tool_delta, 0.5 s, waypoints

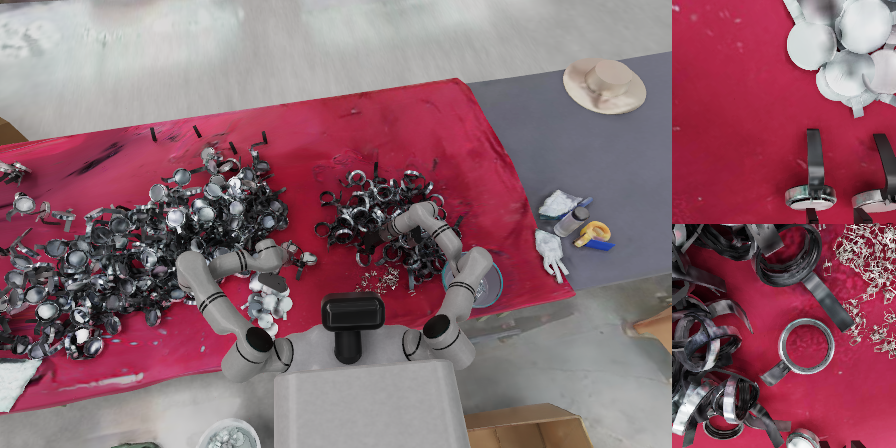R 79 1264 581, -56 83 1, -2 -1 -100, 22. L -154 1289 539, 15 94 31, -89 -1 45, 35. Camera 1421, -1 88 47, 100 1 0

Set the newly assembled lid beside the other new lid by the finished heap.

done
